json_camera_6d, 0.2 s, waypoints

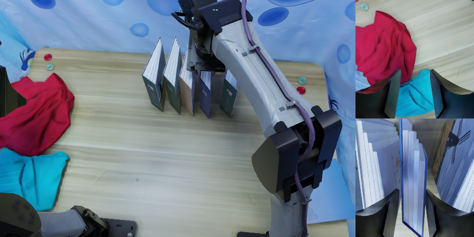R 73 -129 661, 9 -3 100, 99 10 -8, 39. L -365 -51 552, 31 -27 91, 90 38 -20, 46. Camera 730, -4 -37 -93
{"right": {"position": [0.073, -0.129, 0.661], "rotation": [0.097, -0.995, -0.040, 0.991, 0.100, -0.085], "gripper": 0.039}, "left": {"position": [-0.365, -0.051, 0.552], "rotation": [0.291, -0.884, -0.366, 0.904, 0.379, -0.197], "gripper": 0.046}}

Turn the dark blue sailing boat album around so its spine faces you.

{"right": {"position": [0.075, -0.123, 0.645], "rotation": [0.094, -0.996, -0.013, 0.991, 0.094, -0.096], "gripper": 0.038}, "left": {"position": [-0.365, -0.051, 0.552], "rotation": [0.291, -0.884, -0.367, 0.904, 0.380, -0.197], "gripper": 0.046}}
